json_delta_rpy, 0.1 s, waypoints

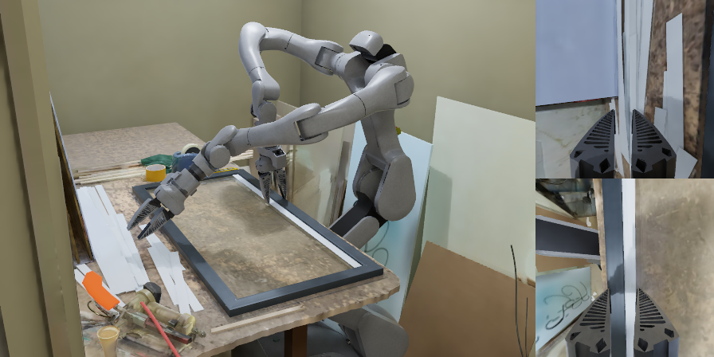R 278 -124 34, -14 -2 -99, 98 11 -14, 58. L 806 76 75, 78 8 -62, -62 -6 -78, 38. Camera 975 1684 816, -32 -88 -34, -94 35 0

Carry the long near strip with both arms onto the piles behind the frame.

{"right": {"position": {"x": 0.5, "y": 0.0, "z": 0.8}}, "left": {"position": {"x": -11.0, "y": 4.2, "z": 13.5}, "rotation": {"roll": 0.1, "pitch": 0.5, "yaw": 0.1}, "grip": 0.37}}
